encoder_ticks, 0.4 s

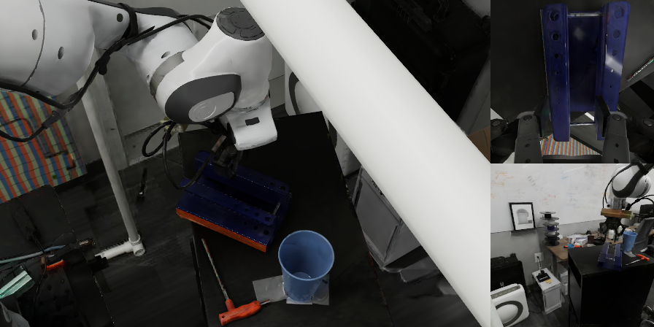R joints 14 2 -9 -131 3 132 56, 511 55 133, -2 4 -100, -80 -60 -1, 49. Camera 244 -507 1035, 26 51 -82, 89 -45 0
2207,2073,1948,555,2082,3555,2688,49

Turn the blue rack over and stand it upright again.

2223,2127,1959,587,2049,3584,2716,49
